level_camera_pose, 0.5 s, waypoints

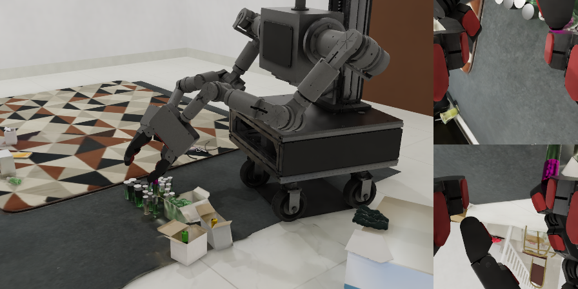R -300 749 1810, -31 54 -78, 95 23 -22, 106. L -297 735 1778, -60 74 29, 63 67 -40, 106. Camera 947, 0 34 94, 100 0 0
R425687703469554422595523478106 L426684694440574529563567460106

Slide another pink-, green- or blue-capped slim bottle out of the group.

R425687701469554422595522477106 L426684693440574530563567461106
